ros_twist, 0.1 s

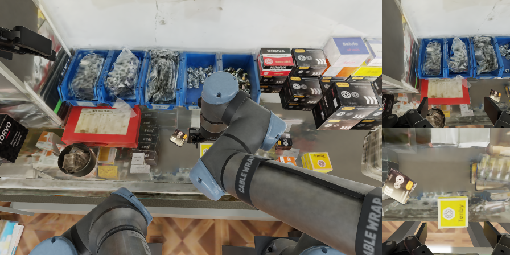R 348 -59 72, 0 0 -100, 3 -100 0, 88. L 376 321 432, 48 -3 -87, -4 -100 1, 88. Camera 58 -10 734, 48 2 -88, 3 -100 -1

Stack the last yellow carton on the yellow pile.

right_twist: {linear: {x: 0.001, y: 0.000, z: -0.012}, angular: {x: 0.00, y: 0.00, z: 0.00}}
right_gripper: {position: 0.087}
left_twist: {linear: {x: 0.000, y: 0.000, z: 0.000}, angular: {x: 0.00, y: 0.00, z: 0.00}}
left_gripper: {position: 0.088}
